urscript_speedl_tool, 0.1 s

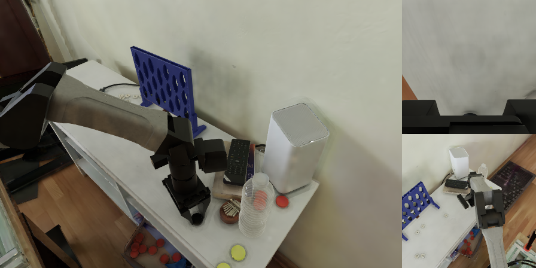R -39 573 299, 0 100 0, 87 0 50, 27. Camera 585, -3 69 72, 100 5 0

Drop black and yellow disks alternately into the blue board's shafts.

speedl(in_tool([0.007, -0.002, -0.047, 0.00, 0.00, 0.00]), a=5)
rq_move(186)
